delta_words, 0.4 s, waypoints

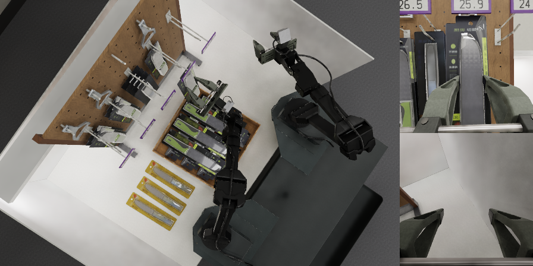R 249 1164 421, -41 56 72, 89 9 44, 69. L -22 1075 225, -74 -41 53, 58 -1 81, 38. Camera 1436, 0 100 5, 100 0 0

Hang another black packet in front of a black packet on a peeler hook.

R down 1 ccw 1 open 1 L left 10 up 6 away 7 tipleft 1 close 38
